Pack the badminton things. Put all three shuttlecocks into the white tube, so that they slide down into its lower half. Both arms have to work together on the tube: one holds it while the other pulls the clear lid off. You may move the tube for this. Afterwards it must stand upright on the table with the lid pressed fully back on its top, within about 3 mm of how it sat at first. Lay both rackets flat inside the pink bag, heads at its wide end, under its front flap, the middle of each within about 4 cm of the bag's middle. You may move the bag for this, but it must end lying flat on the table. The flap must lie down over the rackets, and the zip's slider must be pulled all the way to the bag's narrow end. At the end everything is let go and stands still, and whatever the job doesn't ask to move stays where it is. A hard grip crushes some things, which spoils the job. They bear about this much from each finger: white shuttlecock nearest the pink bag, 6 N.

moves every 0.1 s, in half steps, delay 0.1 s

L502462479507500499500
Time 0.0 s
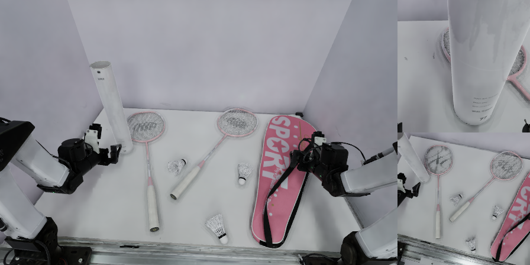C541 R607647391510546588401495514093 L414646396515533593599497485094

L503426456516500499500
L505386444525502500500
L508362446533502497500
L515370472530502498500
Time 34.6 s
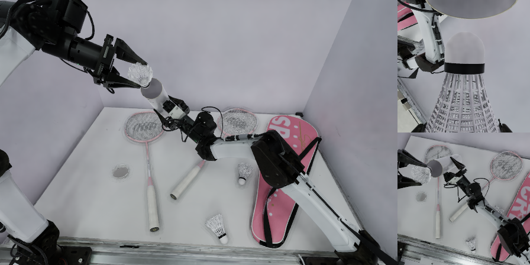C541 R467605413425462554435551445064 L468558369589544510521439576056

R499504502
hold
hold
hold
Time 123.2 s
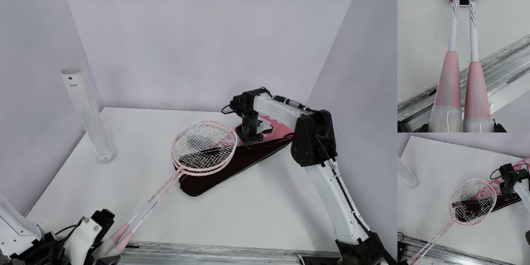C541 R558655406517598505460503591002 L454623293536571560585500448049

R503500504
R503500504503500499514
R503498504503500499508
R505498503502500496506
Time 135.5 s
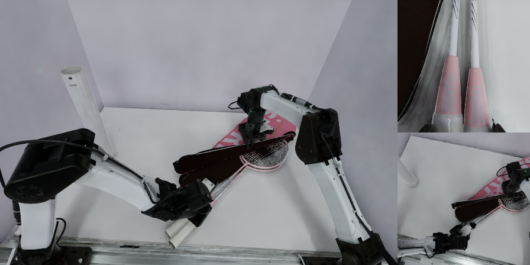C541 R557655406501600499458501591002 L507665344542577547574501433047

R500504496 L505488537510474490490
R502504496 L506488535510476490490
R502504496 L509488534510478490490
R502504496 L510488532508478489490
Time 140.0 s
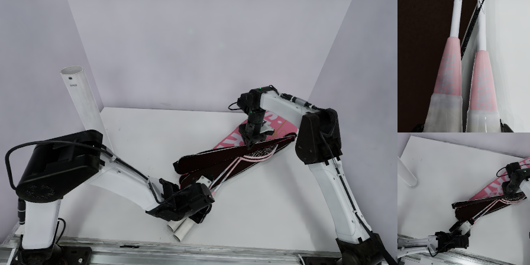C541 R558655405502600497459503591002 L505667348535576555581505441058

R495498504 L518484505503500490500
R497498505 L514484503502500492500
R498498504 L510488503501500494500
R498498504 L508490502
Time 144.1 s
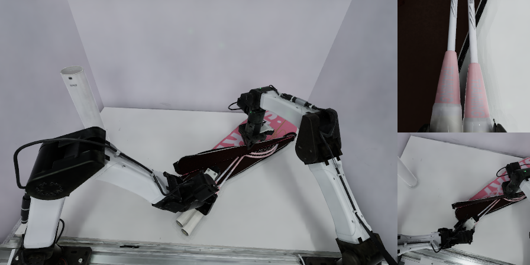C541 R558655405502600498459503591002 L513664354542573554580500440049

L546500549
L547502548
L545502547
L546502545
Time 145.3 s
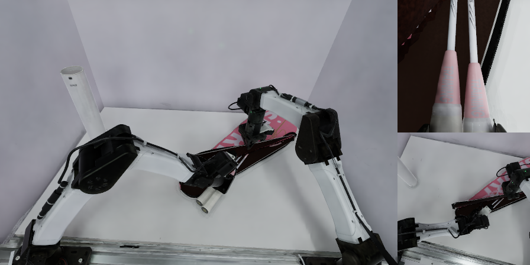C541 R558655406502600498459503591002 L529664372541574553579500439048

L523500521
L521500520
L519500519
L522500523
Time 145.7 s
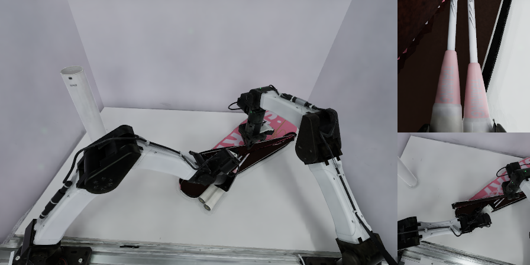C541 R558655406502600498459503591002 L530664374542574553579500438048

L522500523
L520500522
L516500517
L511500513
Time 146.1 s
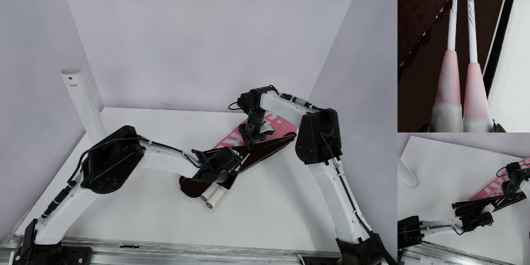C541 R558655406502600498459503591002 L532664376542574553579500438048

L510500510
L510500510
L509500509
L506500506
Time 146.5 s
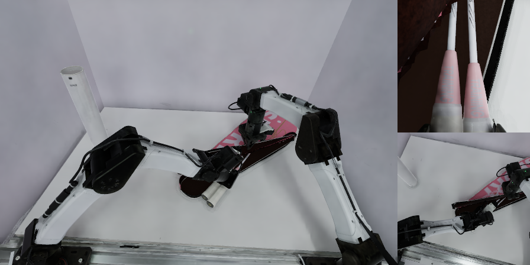C541 R558655406502600498459503591002 L533664377542574553578500438048

hold
hold
hold
L502498501500502500514
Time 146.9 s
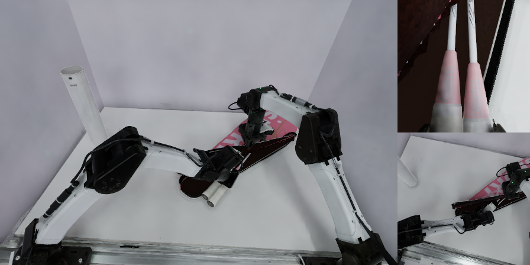C541 R558655406502600498459503591002 L533664377542574553578500438048

L502498501500502500513
L502498501500502500513
hold
L496506498
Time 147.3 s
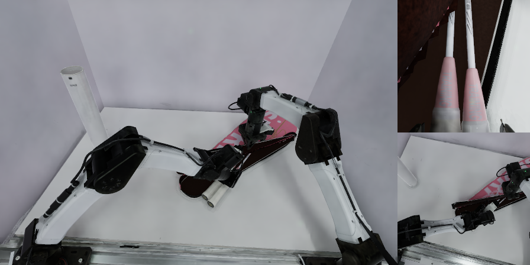C541 R558655406502600498459503591002 L534663378543573553578501437060

L495506497
L495506497
L495506497
L480486483
L464464465
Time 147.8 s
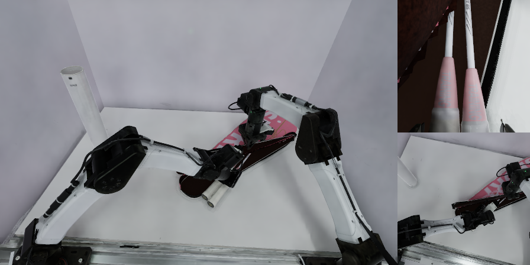C541 R558655406502600498459503591002 L534663378543574553577501437060

L450444449
L456404443503500495500
L475402419506504489474
L491428389506508489474
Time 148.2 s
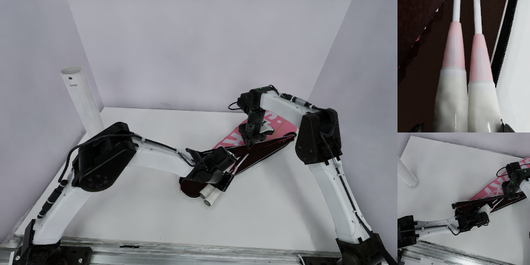C541 R558655406502600498459503591002 L525659372541576551577501436051

L498468363506512492460
L500492355506512494474
L500506389506508492474
L502506428507502488489
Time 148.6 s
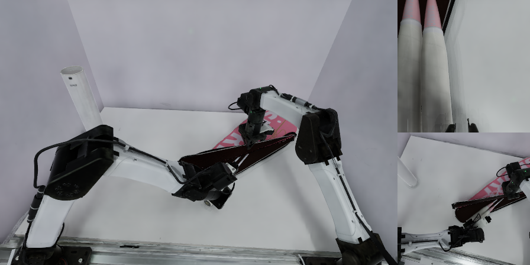C541 R558655406502600498459502591002 L524661349544577546570503428002

L505508473506496485500
L503516499506492485500
L492506519507492488500
L479506532505494491500
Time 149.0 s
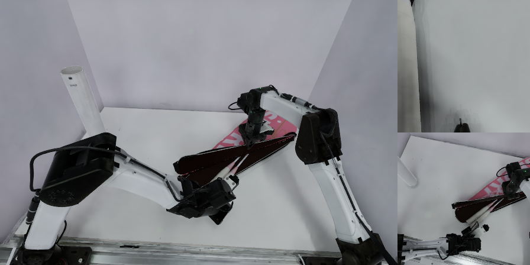C541 R558655406502600498459502591002 L524663345548575546569501427000

L464506542505494496500
L458500550505496496500
L461488547505498496500
L467478541504502493500
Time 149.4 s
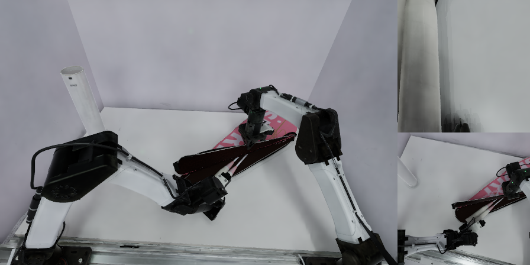C541 R558655406502600498459502591002 L518668352546574548572501430000

L467474541503504495500
L464474542503504495500
L464474542505504496500
L465474540505504496500
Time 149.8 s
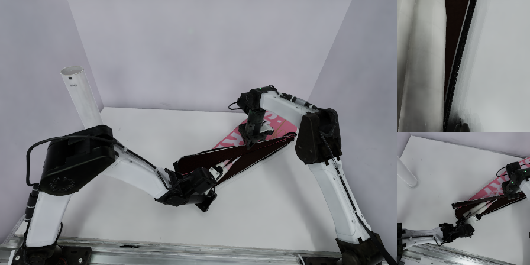C541 R558655406501600498459502591002 L513668358546575548572501430000

L466474539506504494500
L465474540506504494500
R505500491 L471474532506502497500
R507500488493496496499 L481476524506500497500
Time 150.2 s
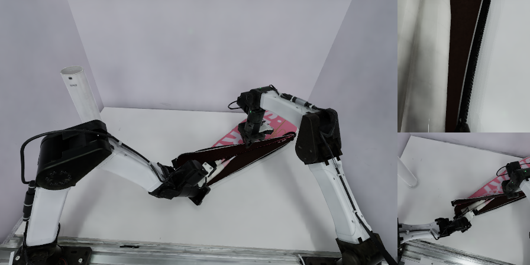C541 R556655408500600502462498592002 L508667363549574546570498428000

R508502484491494495499 L488462501507498499500
R508502481491494495499 L492448480507496499500
R508510481491494495499 L491432461506494497500
R503512490494498499499 L491424445505494496500
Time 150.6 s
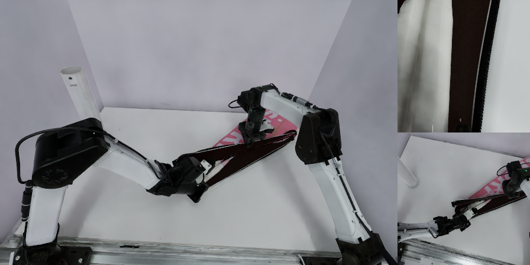C541 R557654407501600500459501591001 L508665363549574546570499428000

R500510500 L456428438493490483500
R497510505 L421436444482484470500
R494510506 L383446456472476458500
R494510506 L384438470468474445500
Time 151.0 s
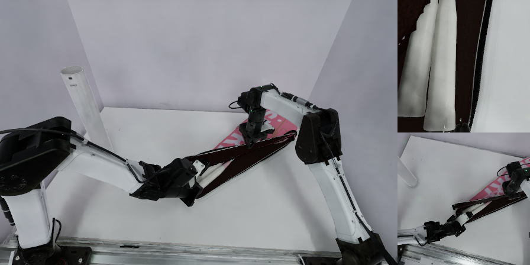C541 R558654405502600497457503590002 L497656353552572545572490432000

R494510506 L392430477467472435500
R494510506 L400428474466474432500
R494510506 L403430469467478430500
R496508507 L403434465466480432500
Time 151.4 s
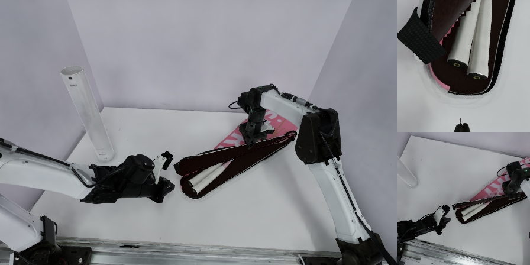C541 R558654405502600497457504590002 L479649351562564545576465446000

R500506504 L441454471474488450500
R500504504 L478474477481496467500
R501500503 L506498480487504486500
L505512482489506494500
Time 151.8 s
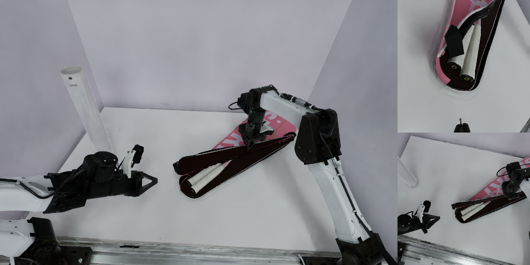C541 R557655405501600497458503591002 L469640349572551547569442457000

R504498502 L504508484493504496500
R504498502 L503506486495504497500
L503504490
L503500495
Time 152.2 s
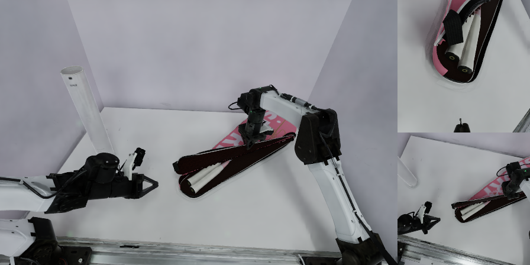C541 R557655406500600497459503591002 L470642347573553543568440458000

hold
hold
hold
hold
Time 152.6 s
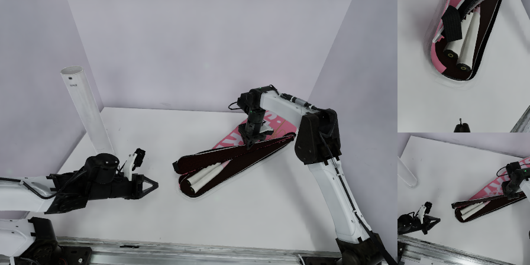C541 R557655406500600497459503591002 L470642347574553542568439458000

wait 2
L535506498510506515500
L570514496519512528500
L601518497528516542500
L612508512536516546500
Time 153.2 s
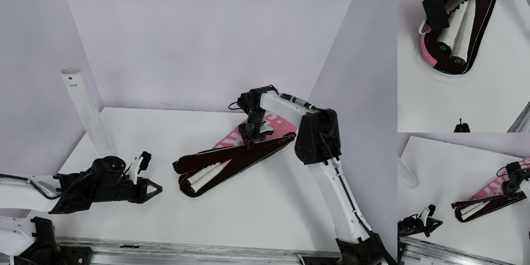C541 R557655406500600497459503591002 L478646343572559537569447451000

L607504520542512549500
L600508521543512552500
L594524518543512556500
L586534516541512560500
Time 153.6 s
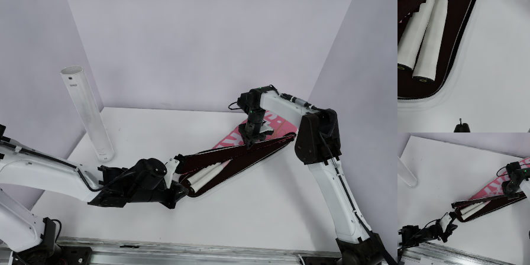C541 R557655406500600497459503591002 L498646344564565541571470437000

L574540530535510554500
L566542542529508547500
L547546557522504535500
L537550563515502526500
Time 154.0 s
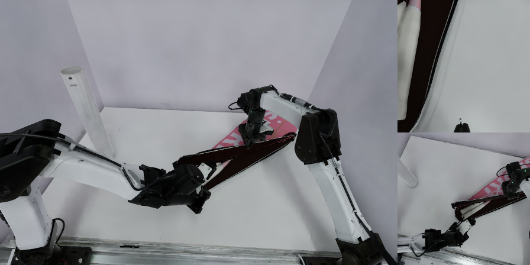C541 R557655406500600497459503591002 L512651347555571545570491429000

L521554554510500519500
L512552549509498514500
L504550536509498509500
L507544524509498505500
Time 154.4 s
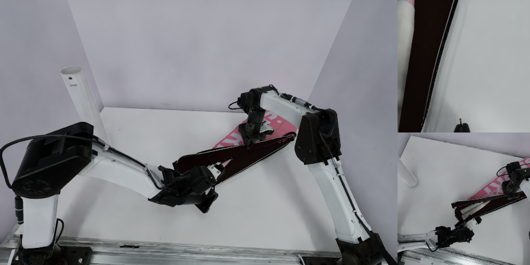C541 R557655406501600498459502591002 L514661351549574546570498429000

L508524523509498500500
L505512521509498500500
L489504530508498502500
L477504540507498504500
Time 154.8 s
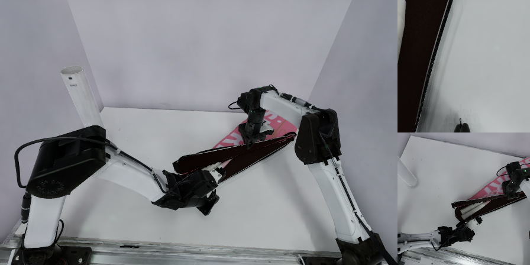C541 R557655406501600498459502591002 L516663352551572546569497428000

L461508547505496507500
L458508550503498506500
L461502547
L466494543
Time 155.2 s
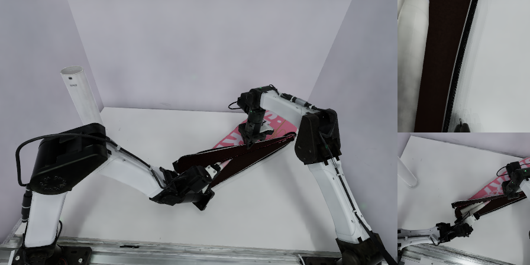C541 R557655406501600498459502591002 L511666358548573548571499430000

L469488542
L470482540
L470478540505502498500
L469478542505502498500
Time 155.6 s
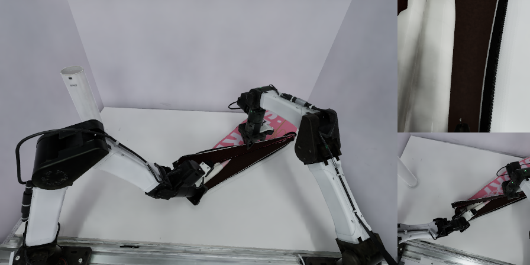C541 R557655406501600498459502591002 L506667363548574547571498430000

L477478535507502499500
L487478525506502501500
L507478499506502501500
L522478480
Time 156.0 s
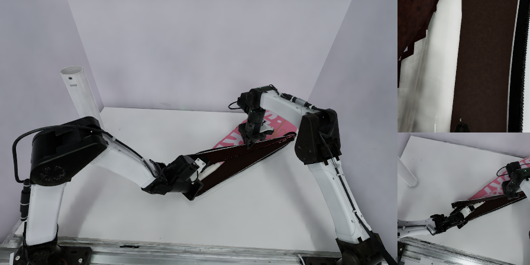C541 R557655406501600498459502591002 L503667366548574547571499430000

L534476466
L542474459
L530460460
L514446469504494500500
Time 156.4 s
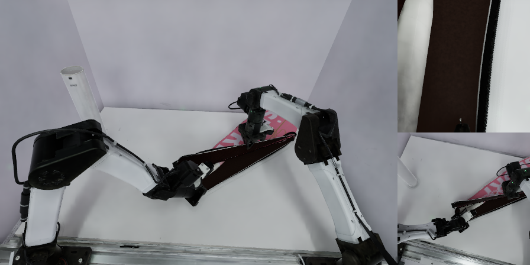C541 R557655406501600498459502591002 L508666359550573546568499427000

L484432475502490496500
L465416477498488490500
L429420480489482478500
L399438481480478469500
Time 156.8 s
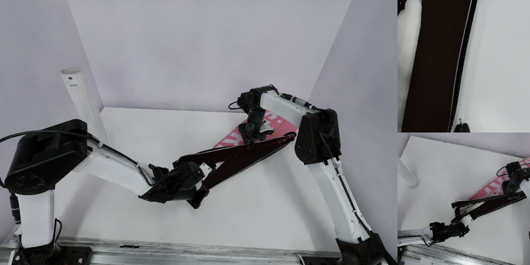C541 R557655406501600498459502591002 L506656354554570547570494429000

L381454480470476462500
L385452487469474452500
L396442492468474445500
L404436490468476440500
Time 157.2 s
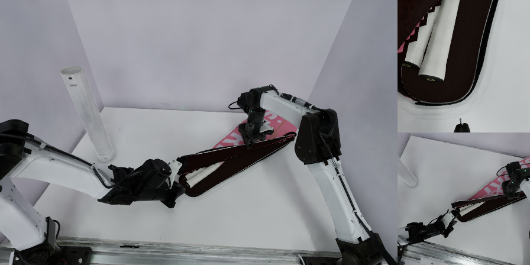C541 R557655406501600498459502591002 L485651350560567545575472440000

L405438486468478440500
L402442484467480442500
L438460485474488459500
L474480489481496476500
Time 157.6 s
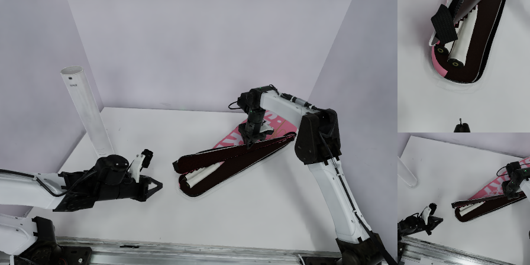C541 R557655406501600498459502591002 L471643349571554546571447453000

L501502489486502493500
L503518490487504502500
L501512494492502502500
L500510496495502502500
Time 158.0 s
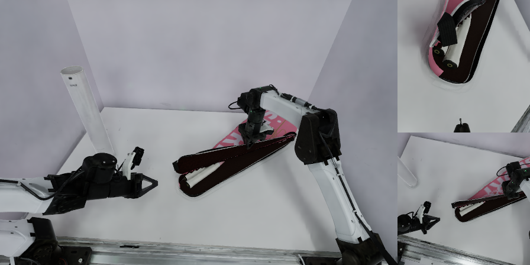C541 R557655406501600498459502591002 L470640347575550544566439456000

L499510497
L496508498
L497506501
L497504501
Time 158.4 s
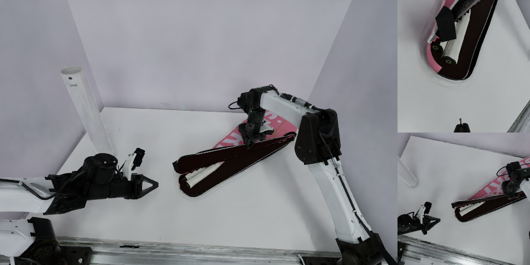C541 R557655406501600498459502591002 L470641347575551542566439457000

hold
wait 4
L525514522501496537500
L548528541503494572500
L566532551512498601500
